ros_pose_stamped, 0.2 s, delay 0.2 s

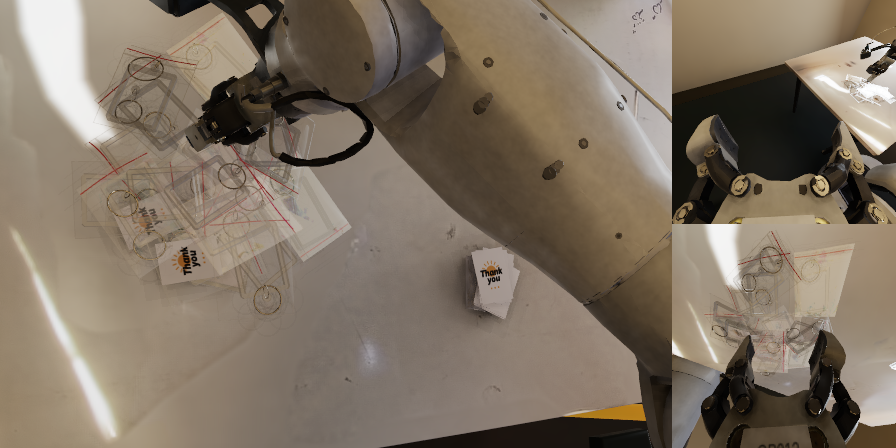R 512 -156 69, 6 14 -99, 55 -83 -9, 80. L 355 434 306, 88 -40 -26, -41 -91 1, 126. Camera 298 2 708, 18 -35 -92, -6 -94 35
right_pose: {position: {x: 0.5123, y: -0.1563, z: 0.0687}, orientation: {x: -0.956, y: -0.282, z: -0.047, w: 0.061}}
right_gripper: {position: 0.0800}
left_pose: {position: {x: 0.3550, y: 0.4342, z: 0.3064}, orientation: {x: 0.777, y: -0.165, z: 0.594, w: 0.131}}
left_gripper: {position: 0.1262}

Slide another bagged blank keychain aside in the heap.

right_pose: {position: {x: 0.4598, y: -0.1459, z: 0.0674}, orientation: {x: -0.963, y: -0.258, z: -0.004, w: 0.082}}
right_gripper: {position: 0.0808}
